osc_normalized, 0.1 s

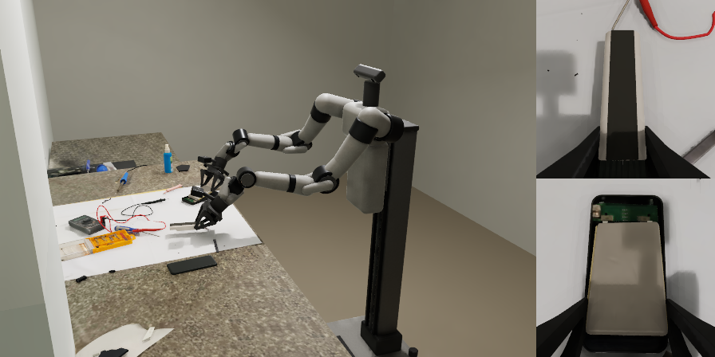R 608 -286 39, 54 34 -77, 52 -85 -1, 60. L 713 53 33, 71 -13 -69, -18 -98 0, 31. Base. Camera 973 1691 807, -29 -89 -34, -95 30 0

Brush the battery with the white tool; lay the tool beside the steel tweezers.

[-0.002, 0.002, -0.009, 0.000, 0.000, 0.000, -0.10, 0.003, -0.004, -0.019, -0.004, -0.003, 0.000, 0.54, 0.000, 0.000, 0.000]
